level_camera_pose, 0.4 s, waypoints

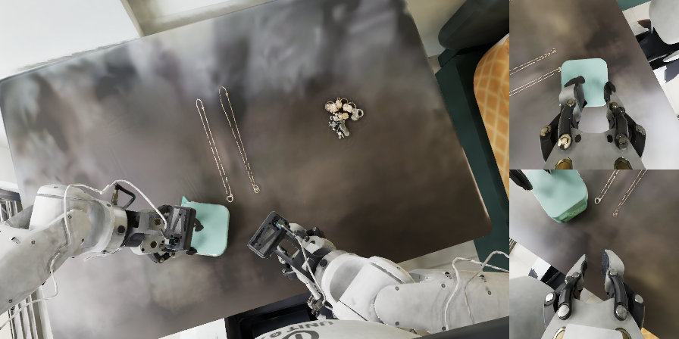R 56 847 6, -45 83 33, 59 0 81, 26. L -117 861 12, 74 67 -9, -12 0 -99, 32. Camera 931, 0 99 16, 100 0 0
R514712252455583533559500581026 L471715253574567491488500401032

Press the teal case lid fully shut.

R514711252454582534559500581026 L471717253574567491488500401032
